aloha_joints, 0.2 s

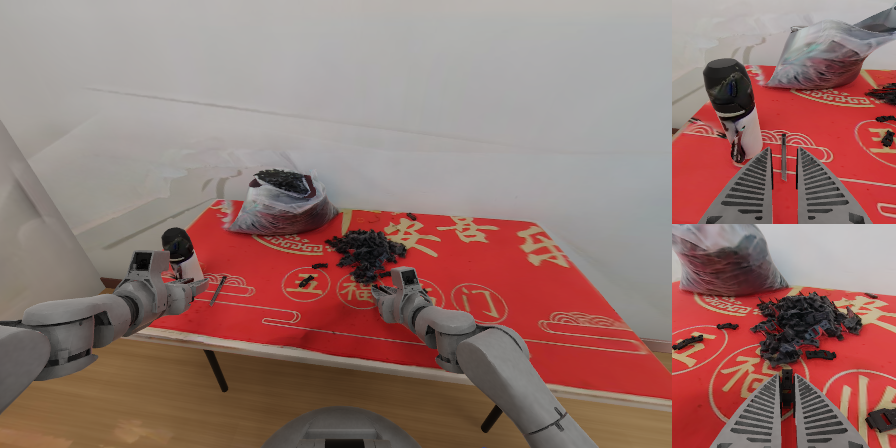R joints -81 -20 -16 -122 24 -47 -13, 433 -100 19, 81 23 -53, 27 -96 0, 17. L joints 99 31 -27 -139 -50 58 13, 370 368 109, 82 0 -57, -1 -100 0, 32. Base. Camera -117 24 605, 84 0 -55, 0 -100 1
[1.724, 0.532, -0.463, -2.418, -0.871, 1.017, 0.225, 0.26, -1.410, -0.355, -0.283, -2.133, 0.416, -0.812, -0.228, 0.14, 0.000, 0.000, 0.000]

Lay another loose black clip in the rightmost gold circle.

[1.724, 0.532, -0.463, -2.418, -0.871, 1.017, 0.225, 0.27, -1.409, -0.353, -0.286, -2.133, 0.414, -0.812, -0.232, 0.00, 0.000, 0.000, -0.001]
